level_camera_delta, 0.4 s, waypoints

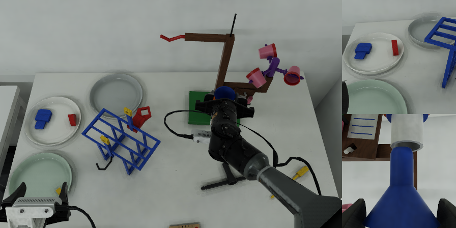R 144 686 448, 15 51 85, -99 0 17, 57. L -297 704 202, -4 35 93, 100 6 2, 88. Camera 912, 0 87 50, 100 0 0

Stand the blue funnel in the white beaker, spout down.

R496500501500498501490 L500500500500500500501
